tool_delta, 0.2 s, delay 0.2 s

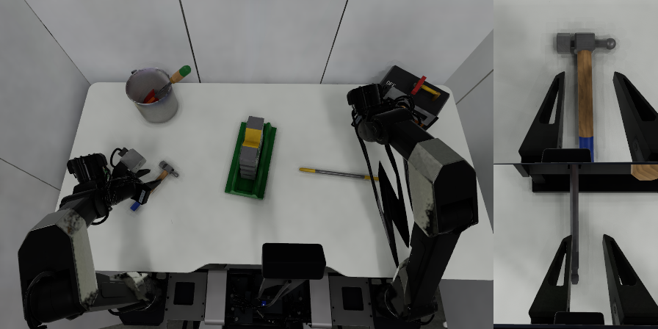R 345 742 426, 42 77 49, 78 -3 -62, 28. L -271 768 290, 43 71 56, 79 0 -61, 43. Camera 824, -2 92 39, 100 2 0

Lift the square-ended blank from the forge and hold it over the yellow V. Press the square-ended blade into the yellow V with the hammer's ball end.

R505494494503501502501 L500500500500500500501
